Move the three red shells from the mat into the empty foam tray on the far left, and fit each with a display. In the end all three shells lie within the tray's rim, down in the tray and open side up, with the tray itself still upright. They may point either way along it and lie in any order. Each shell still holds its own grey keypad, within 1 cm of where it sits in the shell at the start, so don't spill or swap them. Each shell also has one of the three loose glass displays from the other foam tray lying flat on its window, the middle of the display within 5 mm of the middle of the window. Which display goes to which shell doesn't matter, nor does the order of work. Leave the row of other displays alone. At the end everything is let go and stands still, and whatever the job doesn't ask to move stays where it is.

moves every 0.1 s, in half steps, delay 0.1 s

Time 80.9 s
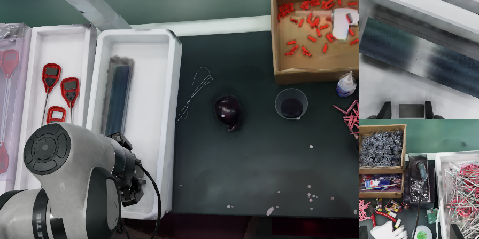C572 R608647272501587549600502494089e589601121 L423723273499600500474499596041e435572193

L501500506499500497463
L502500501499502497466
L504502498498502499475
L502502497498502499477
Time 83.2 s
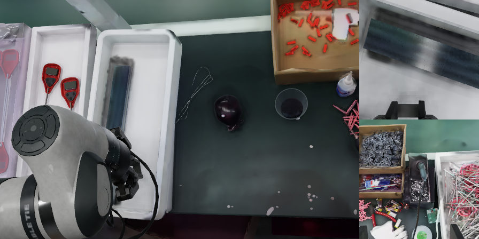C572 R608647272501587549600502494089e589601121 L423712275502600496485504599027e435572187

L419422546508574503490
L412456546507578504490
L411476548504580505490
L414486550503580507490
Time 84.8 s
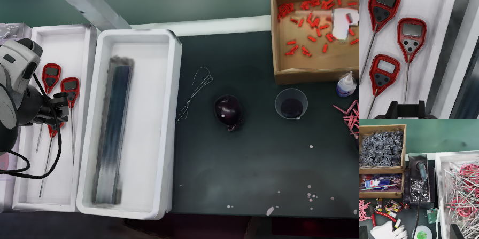C572 R608647272501587549600502494089e589601121 L384705301501600500599499511027e428576210

L430562539501566503490
L448564526501544503490
L461556520503524502490
L470530517505510503490
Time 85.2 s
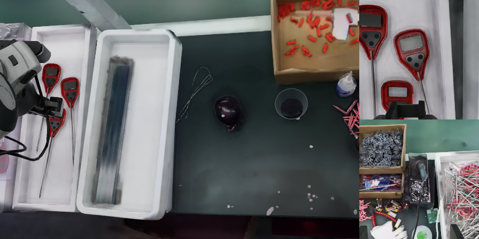C572 R608647272501587549600502494089e589601121 L378716304501600497599498484027e427580221

L475506517507504504490
L476488516508500503490
L477480514508500503490
L478478512508500503490
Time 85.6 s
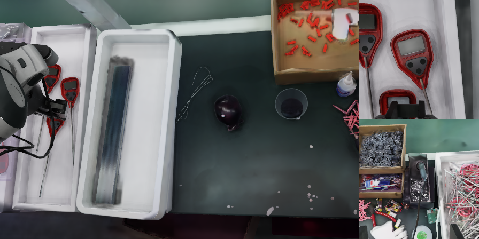C572 R608647272501587549600502494089e589601121 L378719305501600496598498482027e427582225

L480480509508500503490
L484482506506498502490
L490486501
L498488499
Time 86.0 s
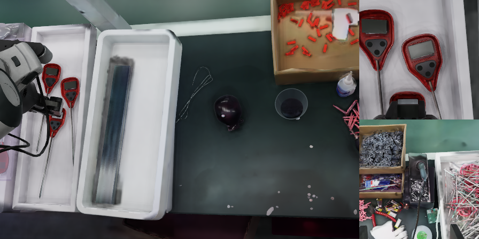C572 R608647272501587549600502494089e589601121 L375717306500600499599500483027e426582225

L504492498
L505494496
L504498493
L503502492
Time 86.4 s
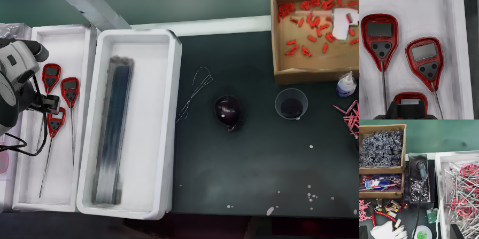C572 R608647272501587549600502494089e589601121 L375716307500600500598500483027e426581224

L503504492
L502502494
L500502496
hold
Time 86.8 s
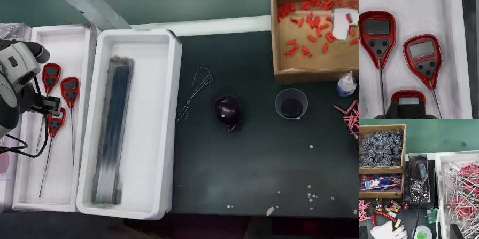C572 R608647272501587549600502494089e589601121 L375716306501600500598499483027e426581224

hold
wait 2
L499508502
L499516502
L499522502
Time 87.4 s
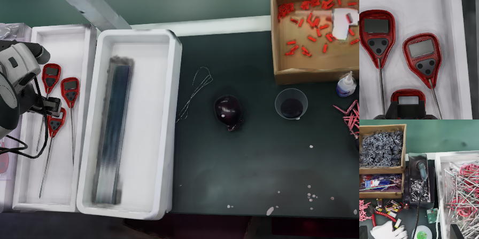C572 R608647272501587549600502494089e589601121 L375716306500600500598500482027e426581223

L499524502
L498524503
L498522506
L497520508
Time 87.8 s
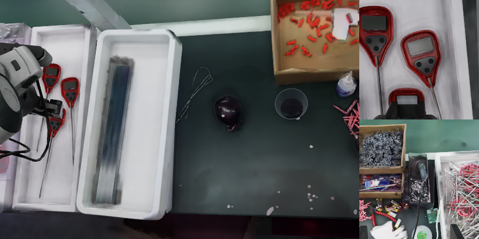C572 R608647272501587549600502494089e589601121 L376718305500600500598500482027e426581224

L496518510
L496516510
L496514510
L496508510
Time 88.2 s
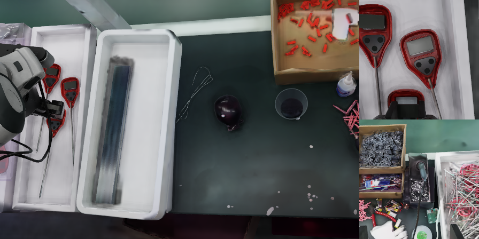C572 R608647272501587549600502494089e589601121 L376720305499600499598500482027e426582225

L496504510
L497498508
L498496503
hold
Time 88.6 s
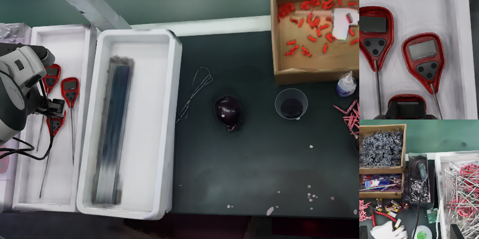C572 R608647272501587549600502494089e589601121 L375720306500600500599500483027e426583226

hold
L502498497
L502498497
L504498498
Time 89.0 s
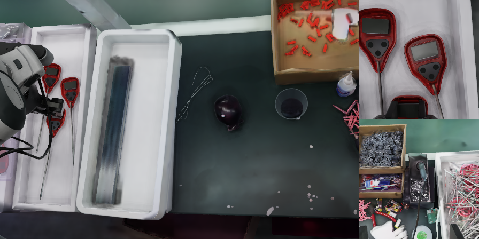C572 R608647272501587549600502494089e589601121 L375720306500600500599500483027e426583226

L504498498
L504498498
L502498497
L502498497
L502498497500500500514
L502498497500500500507
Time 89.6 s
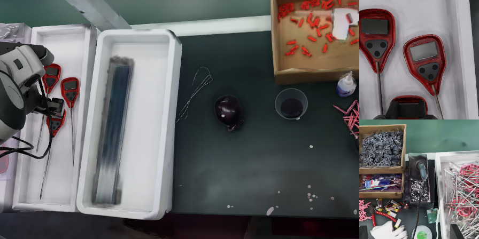C572 R608647272501587549600502494089e589601121 L375720306500600500598500483027e426583226

L502498497500500500507
L502498497
L502486497
L502472497
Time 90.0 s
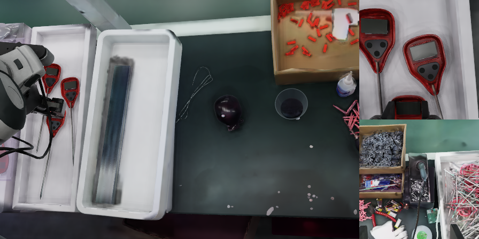C572 R608647272501587549600502494089e589601121 L375720306500600500598500483033e426582225

L500442496500500500526
L500414496500500500526
L494380491501500503523
L489358484501500503514
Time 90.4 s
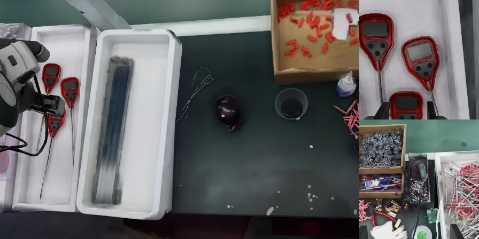C572 R608647272501587549600502494089e589601121 L376714307502600500598498482050e426581222

L486360477500498504505
L487370473
L488404474500496504500
L488432478497496505500
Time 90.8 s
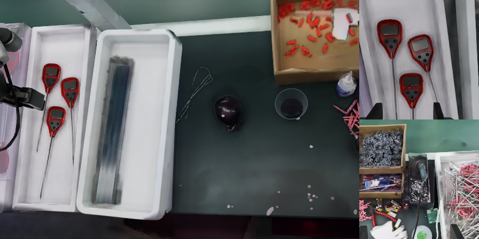C572 R608647272501587549600502494089e589601121 L375692305502600501598498481059e427576210

L489464484497496505500
L489486491496496507500
L489498495496496507500
L489500495496496507500
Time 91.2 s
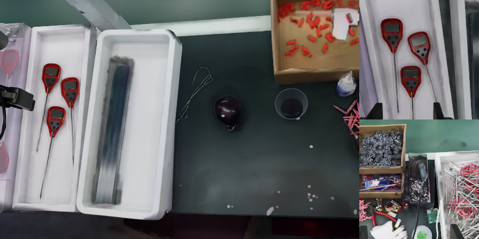C572 R608647272501587549600502494089e589601121 L375687303503600501598498481059e427575205

L489500495496496507500
L488500497496496507500
L491500499497496505500
L494500501
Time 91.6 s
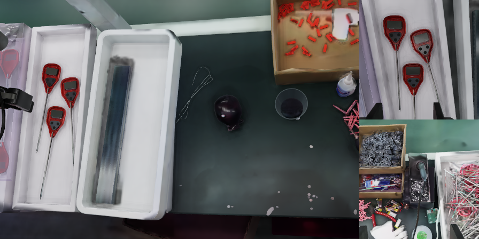C572 R608647272501587549600502494089e589601121 L374687302501600500598499482059e427575205

hold
hold
hold
hold
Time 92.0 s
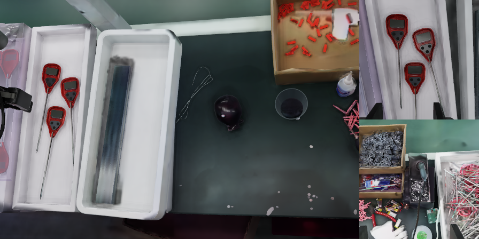C572 R608647272501587549600502494089e589601121 L374687302500600500599500483059e427575205

hold
hold
hold
hold
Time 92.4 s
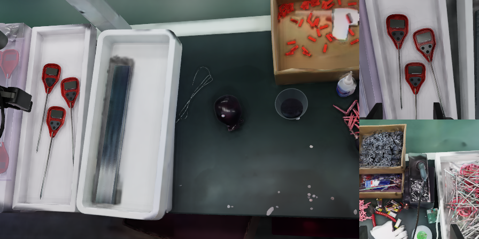C572 R608647272501587549600502494089e589601121 L373687302500600499599500483059e427575205

hold
hold
hold
hold
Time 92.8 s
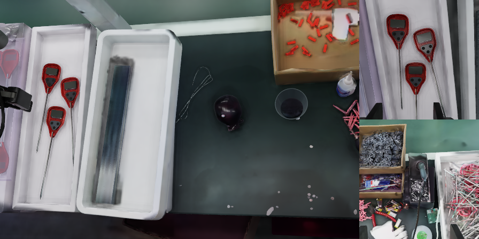C572 R608647272501587549600502494089e589601121 L373687303500600499599500483059e427575206

hold
hold
hold
hold
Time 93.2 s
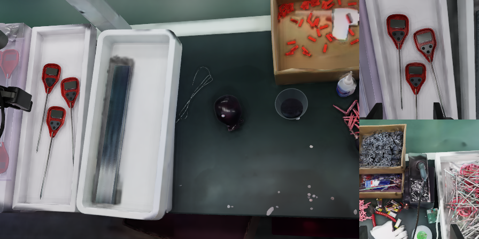C572 R608647272501587549600502494089e589601121 L373687303500600499599500483059e427575206

done
